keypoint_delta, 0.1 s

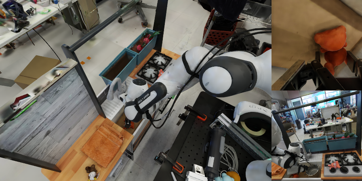R -58 911 340, -22 94 -27, -5 -29 -96, 50. Camera 841, 0 84 54, 100 0 0

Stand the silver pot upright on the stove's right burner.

R501497501499499496499501505
